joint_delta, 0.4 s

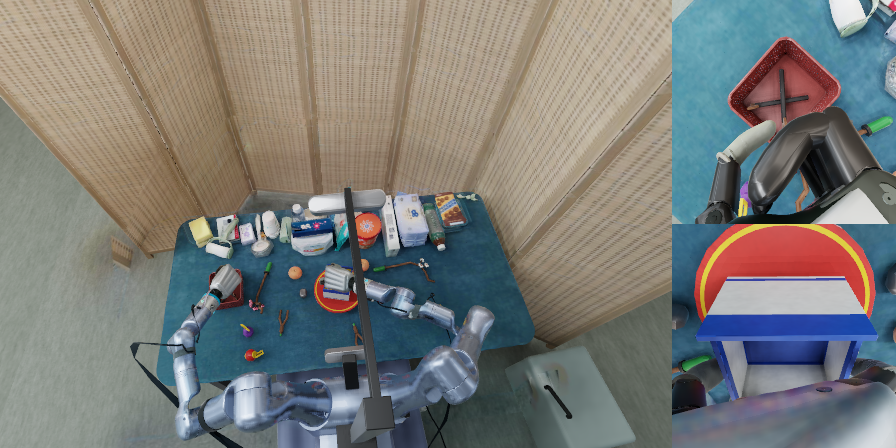R joints 35 -106 61 -102 -144 -26 -33, 409 0 133, 31 -8 -95, 24 97 0, 94, tips -13 71 139, -18 154 143, -32 80 99, -43 85 79, -59 88 69. L joints 4 -104 -105 -87 -98 46 -65, 428 410 150, 23 25 -94, 73 -68 0, 14, tips 12 96 114, 34 117 141, 27 81 76, 46 85 70, 60 86 57. Camera -117 35 1324, 54 -3 -84, -8 -100 -2

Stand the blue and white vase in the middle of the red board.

R501499501500498497501511t500499501i500501500 L500500500500500500500506t500500500i500499500
